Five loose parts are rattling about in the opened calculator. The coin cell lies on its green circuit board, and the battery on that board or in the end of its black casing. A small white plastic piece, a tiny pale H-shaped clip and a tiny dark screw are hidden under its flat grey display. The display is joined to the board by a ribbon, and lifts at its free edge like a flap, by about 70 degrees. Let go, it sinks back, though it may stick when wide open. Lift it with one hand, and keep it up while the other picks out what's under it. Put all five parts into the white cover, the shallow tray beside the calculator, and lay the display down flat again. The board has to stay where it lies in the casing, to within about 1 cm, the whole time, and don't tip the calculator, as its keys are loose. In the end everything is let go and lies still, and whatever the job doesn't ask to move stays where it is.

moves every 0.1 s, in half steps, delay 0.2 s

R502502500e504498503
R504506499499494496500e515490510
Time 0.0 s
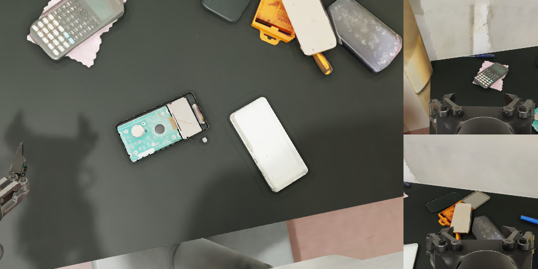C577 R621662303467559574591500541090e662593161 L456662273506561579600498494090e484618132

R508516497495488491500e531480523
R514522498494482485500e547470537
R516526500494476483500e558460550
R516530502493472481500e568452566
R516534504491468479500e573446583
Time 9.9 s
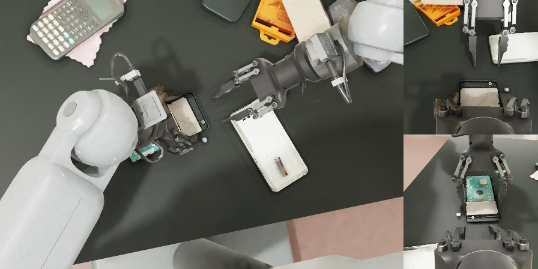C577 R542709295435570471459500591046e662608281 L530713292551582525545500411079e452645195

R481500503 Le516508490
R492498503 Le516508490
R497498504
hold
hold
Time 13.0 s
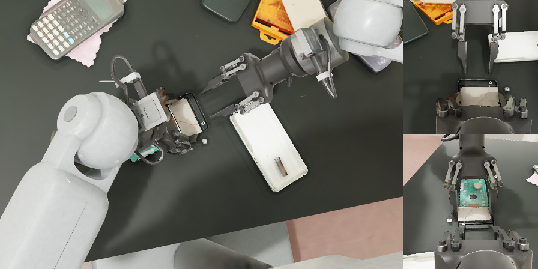C577 R538709296435570471459499591046e659609283 L530713292551582525545500411073e456648193

hold
hold
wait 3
L500498500503500496500
L500496500503500492500
L498496500506500487500
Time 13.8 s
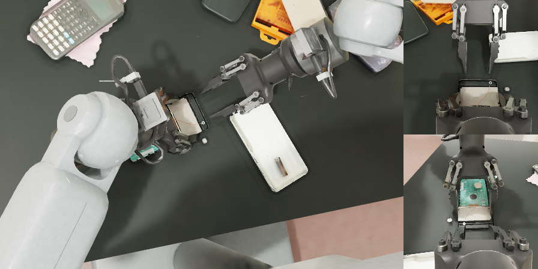C577 R538709296435570471459499591046e659609283 L530713292552581526545500411073e457647191

L498496500511500481500
L494498497511498477500e517498454
L492498497512498473500e519498454
L494496499515498468500
L492498499515498466500
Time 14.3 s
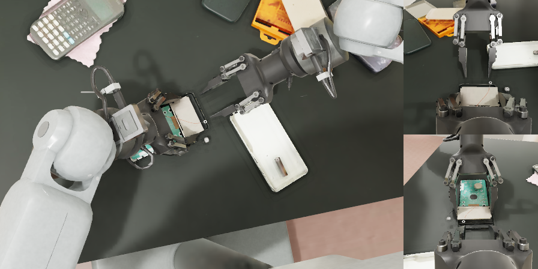C577 R538709296435570471459499591046e659609283 L531711292566568532544500410073e458647184

L490500497515498468500
L490500497515498468500
L491502495512498469500
L490504497512498469500
L492502497512498473500
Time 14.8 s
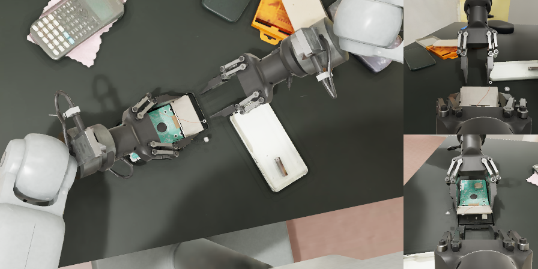C577 R538709296435570471459499591046e659609283 L530708292583539540544500410073e462647179

L492504499509498477500
L494500501506498483500
L494502503506498489500
L495500503503500494500
L496502501
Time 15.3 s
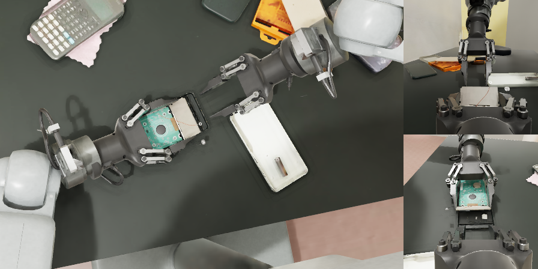C577 R538709296435570471459499591046e659609283 L529708291588520543544499410073e465649181

L498498502
hold
hold
R493502491500500500465
R488502484500500500465
R478504469498498502475
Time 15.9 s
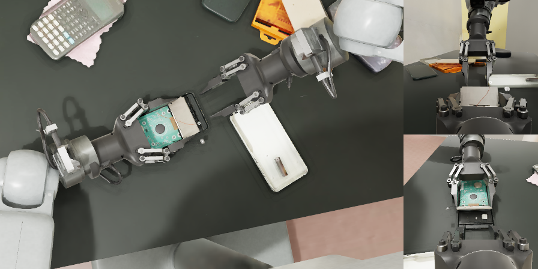C577 R538709296435571472460499592036e659610283 L529708291588519543544499410073e465650181

R474510458498498502492
R475516460
R479518463
R487518476
R493516481
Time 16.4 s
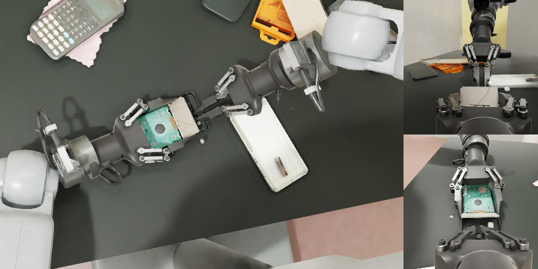C577 R532712290434570471460499591012e657612283 L529708291588519543544499410073e465650181

R497514490
R499512494
R499508496
R499504496
R501504494
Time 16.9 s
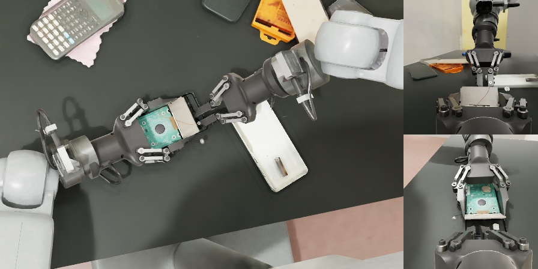C577 R532714288434570471459500591012e656614283 L529708291588519543544499410073e465650181

R501504494
R501502496
R501502496
R501502496
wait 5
R502502500500502498495
R502502500500502498495
R502500498500500500494
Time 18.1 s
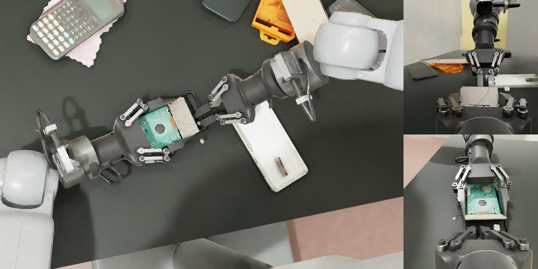C577 R531714288434570471460500592007e656614283 L529708291588519543544499410073e465650181

R502500500500500500495
hold
R501500504
hold
R501494504500500500504
R499488504
R516478504
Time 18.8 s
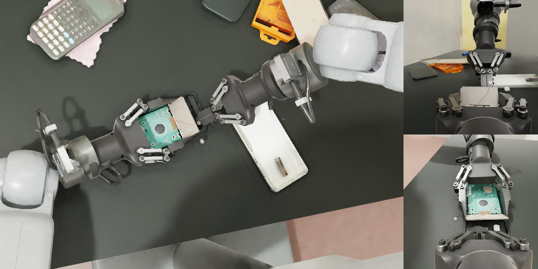C577 R532714287435570471459500591002e657613283 L529708291588519543544499410073e465650181

R527470506
R556470506
R576472505
R584484504
R581494501
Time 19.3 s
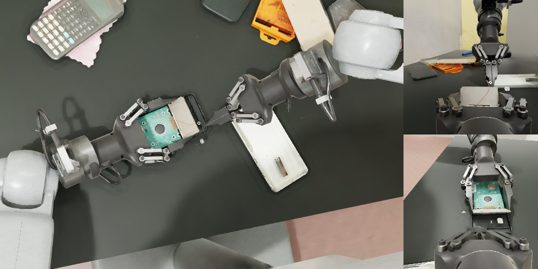C577 R543710287435570470459501591002e663609279 L529708291588519543544499410073e465650181

R567502497
R557508496
R541512496
R530518500
R514516500
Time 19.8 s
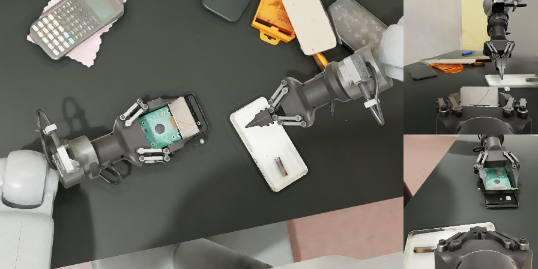C577 R559711286435570471459500591002e672603273 L529708291588519543544499410073e465650181

R504512501
R498502500
R494498501
R492496501
R492496501
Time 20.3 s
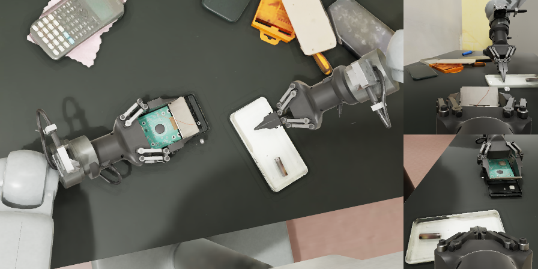C577 R562714286435570471460501591002e672602272 L529708291588519543544499410073e465650181

R492496501
R492496501
R494496501
R496496501
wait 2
R490490503502502500514
R481482503502504500509
R454480510500504502506
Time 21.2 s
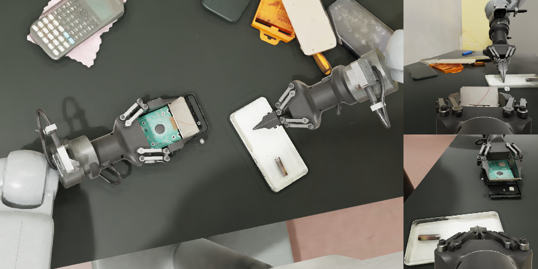C577 R560713286435570472460500592004e671603273 L529708291588519543544499410073e465650181

R433484517500506502500
R415490518502506502500
R409494514502506502500
R416498510502506502500
R426502508
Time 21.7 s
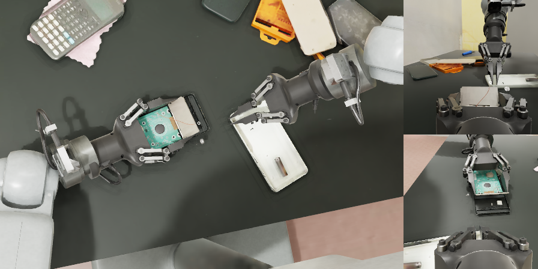C577 R545711290433570476465499594011e667607276 L529708291588519543544499410073e465650181

R443508504500504500500
R453510504
R468512500500502500500
R480514501
R492514499
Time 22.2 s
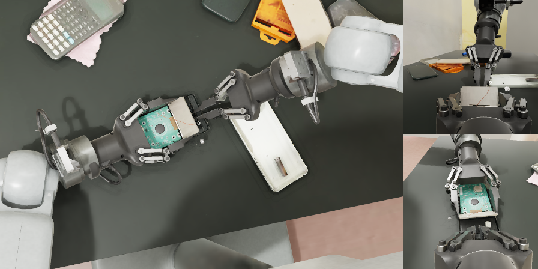C577 R531712292432570479468497595011e659613281 L529708291588519543544499410073e465650181

R498512500
R502508500
R502506498
R502504498
R502504498
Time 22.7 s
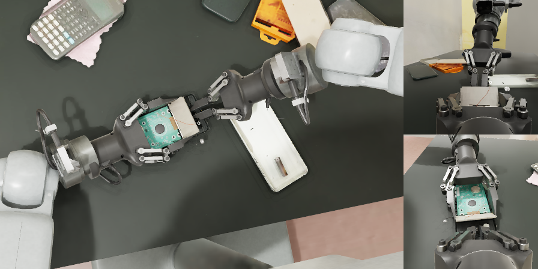C577 R530714292432570479469497595011e657614282 L529708291588519543544499410073e465650181

R502504498
R502504498
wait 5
R502502500500502500495
R502502500500502500495
R502502498500500500495
hold
hold
hold
hold
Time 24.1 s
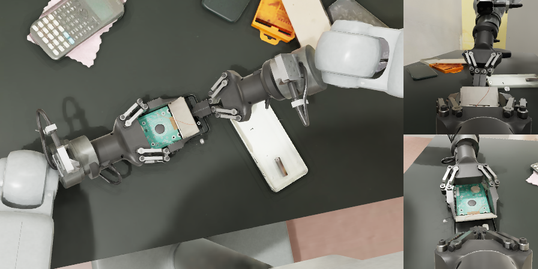C577 R530714291431570480469497595002e658614281 L529708291588519543544499410073e465650181

R502494500
R502488500
R516478502
R529470506
R555468508
R574472504
R582484505
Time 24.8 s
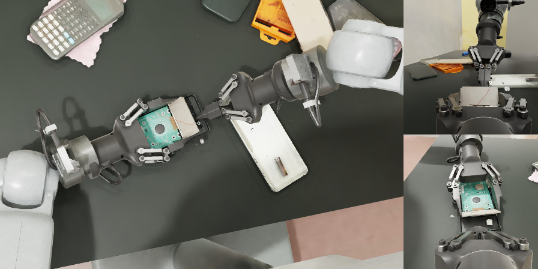C577 R539710290432570479468498595002e664609278 L529708291588519543544499410073e465650181

R576492503
R564500501
R557506498
R540510500
R530514504
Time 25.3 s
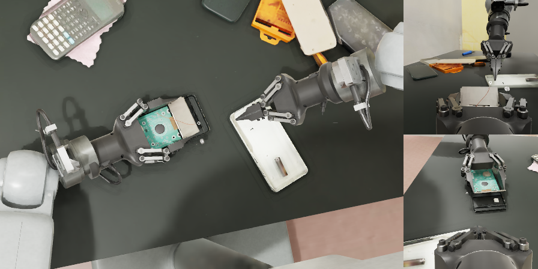C577 R555710289432570479469498595002e672603272 L529708291588519543544499410073e465650181

R514512504
R505510505
R497502504
R493498505
R489494505
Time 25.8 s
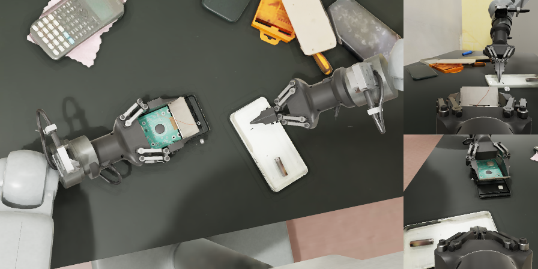C577 R560714289432571479469498595002e674602270 L529708291588519543544499410073e465650181

R489494505
R491494505
R491494505
R493494505
R495496503
R495496503
R498498502
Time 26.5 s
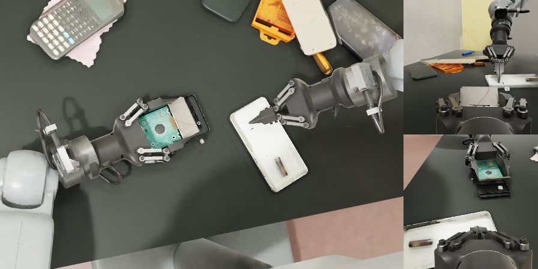C577 R559714289432570480469497595002e673603271 L529708291588519543544499410073e465649181

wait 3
R492490503500500500519 L502500498
R481482503498500500519
R452480509498498500515 L503500496
R429482514500498500505 L503500496
R413486514500496502500 L505500495500502500500
R409494514 L505500495
